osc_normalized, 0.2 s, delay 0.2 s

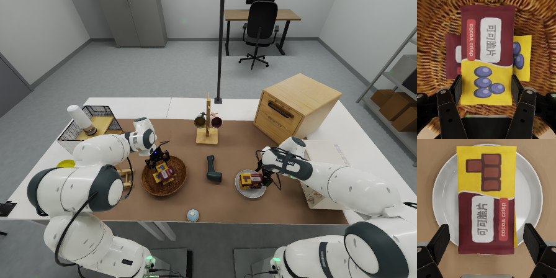R 387 -261 67, -2 32 -95, 100 2 -2, 87. L 464 318 55, -26 -16 -95, -55 83 1, 66. Camera -81 17 964, 65 1 -76, 1 -100 -1

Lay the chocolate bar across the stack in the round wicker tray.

[0.000, 0.000, 0.000, 0.000, 0.000, 0.000, -1.00, -0.002, 0.001, -0.002, 0.000, 0.000, 0.000, 0.41]
